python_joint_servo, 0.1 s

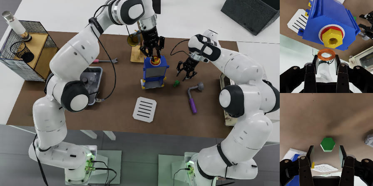R joints -5 28 11 -97 20 101 41, 549 -250 49, -41 37 -84, -68 -74 1, 51. L joints -10 35 -39 -55 -9 79 -79, 494 -49 331, -38 -31 -87, 59 -80 3, 36. Camera -40 12 1045, 41 1 -91, 6 -100 1
right.servo_j([-0.094, 0.497, 0.196, -1.701, 0.342, 1.764, 0.721])
right.gripper.move(0.051)
left.servo_j([-0.180, 0.603, -0.675, -0.964, -0.163, 1.381, -1.381])
left.gripper.move(0.036)

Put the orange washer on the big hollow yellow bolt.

right.servo_j([-0.095, 0.488, 0.196, -1.712, 0.342, 1.767, 0.719])
left.servo_j([-0.203, 0.641, -0.654, -0.928, -0.143, 1.407, -1.437])
left.gripper.move(0.000)
